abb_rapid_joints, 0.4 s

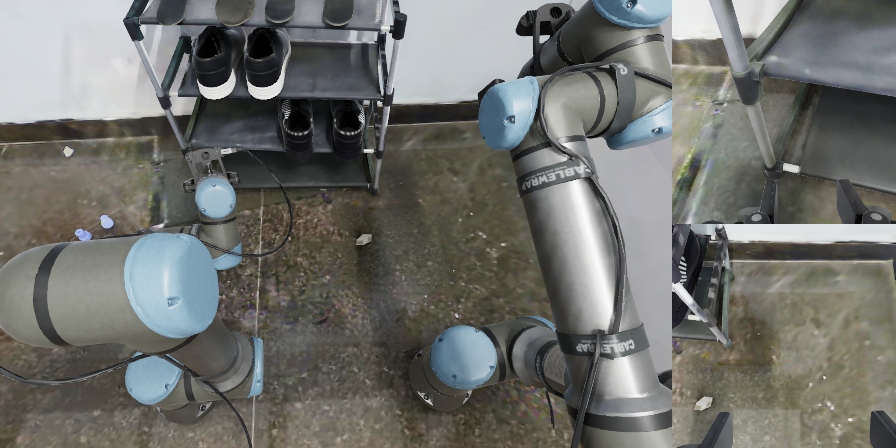R joints -81 -61 -95 -87 87 6, 381 -395 506, 47 1 -88, 3 -100 1, 88. L joints -87 -89 -142 11 106 -4, 504 268 196, 73 29 -61, 28 -95 -11, 42. Camera -183 -45 993, 55 -2 -84, -4 -100 0
T_ROB_R: MoveAbsJ [-81.4,-61.0,-95.1,-87.5,87.3,5.8], vmax, fine, tool0;
T_ROB_R: g_MoveTo 87.6;
T_ROB_L: MoveAbsJ [-87.0,-89.5,-142.1,10.8,105.6,-3.8], vmax, fine, tool0;
T_ROB_L: g_MoveTo 42.5;

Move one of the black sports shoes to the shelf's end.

T_ROB_L: MoveAbsJ [-99.2,-85.5,-148.5,21.6,110.3,-7.0], vmax, fine, tool0;
T_ROB_L: g_MoveTo 42.7;
